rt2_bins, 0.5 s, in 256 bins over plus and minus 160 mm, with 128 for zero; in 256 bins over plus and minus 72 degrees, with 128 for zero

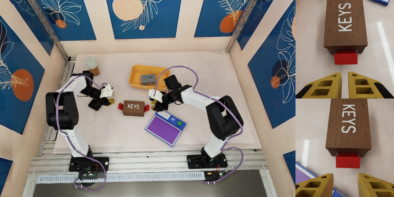R 292 -38 93, 6 70 -71, 100 -10 -1, 28. L 321 196 95, -7 -70 -71, -99 10 -1, 8. Camera -172 -12 961, 51 0 -86, -2 -100 -2

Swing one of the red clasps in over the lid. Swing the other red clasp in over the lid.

0 128 128 128 128 128 129 235 128 127 129 128 128 128 254
